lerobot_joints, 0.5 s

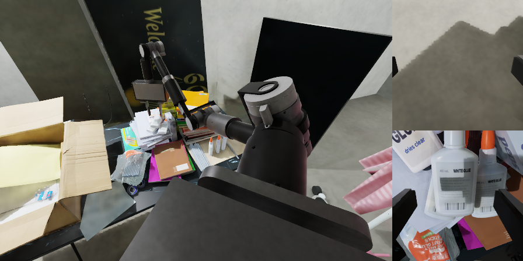R joints 149 -56 -77 -58 8 129 45, 591 -664 194, -7 8 -99, -97 -25 5, 53. L joints -96 -99 81 -43 27 0 -15, 648 408 -288, 75 -1 -66, 0 -100 2, 82. Torso joints 547. Base. Head -66 41. Camera 97 -70 741, 31 -68 -66, -91 -41 0
{"right_j1.pos": 149.1, "right_j2.pos": -56.3, "right_j3.pos": -76.9, "right_j4.pos": -58.3, "right_j5.pos": 8.1, "right_j6.pos": 128.9, "right_j7.pos": 44.8, "right_grip.pos": 65, "left_j1.pos": -96.2, "left_j2.pos": -99.4, "left_j3.pos": 80.8, "left_j4.pos": -43.5, "left_j5.pos": 27.2, "left_j6.pos": 0.1, "left_j7.pos": -14.9, "left_grip.pos": 100, "t1.pos": 546.6, "forward.pos": 0.0, "left.pos": 0.0, "turn_left.pos": 0.0, "pan.pos": -65.7, "tilt.pos": 41.3}

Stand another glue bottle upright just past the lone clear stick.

{"right_j1.pos": 146.0, "right_j2.pos": -57.2, "right_j3.pos": -77.0, "right_j4.pos": -59.2, "right_j5.pos": 8.0, "right_j6.pos": 126.2, "right_j7.pos": 45.6, "right_grip.pos": 62, "left_j1.pos": -96.2, "left_j2.pos": -99.4, "left_j3.pos": 80.8, "left_j4.pos": -43.5, "left_j5.pos": 27.2, "left_j6.pos": 0.1, "left_j7.pos": -14.9, "left_grip.pos": 100, "t1.pos": 546.6, "forward.pos": 0.0, "left.pos": 0.0, "turn_left.pos": 0.0, "pan.pos": -65.7, "tilt.pos": 41.3}
